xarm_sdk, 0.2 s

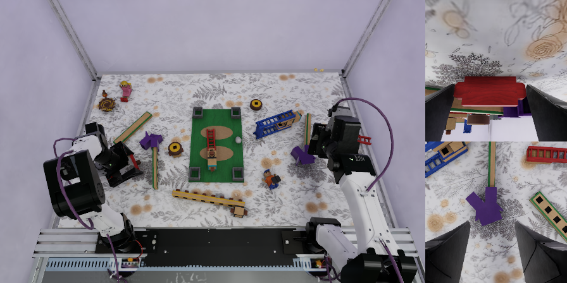R 276 -331 167, 76 -13 -64, -17 -99 0, 56. L 278 321 18, 12 -22 -97, 87 49 0, 90. Camera -169 11 944, 51 1 -86, 1 -100 -1
right.set_servo_cartesian([276.0, -331.4, 167.3, -180.0, -50.2, -9.5])
right.set_gripper_position(521)
left.set_servo_cartesian([278.4, 320.6, 17.8, -179.9, 14.5, 119.7])
left.set_gripper_position(844)

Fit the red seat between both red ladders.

right.set_servo_cartesian([289.8, -346.3, 156.7, -178.0, -49.2, -25.9])
right.set_gripper_position(528)
left.set_servo_cartesian([277.5, 323.8, 33.2, -179.9, 14.5, 119.7])
left.set_gripper_position(850)
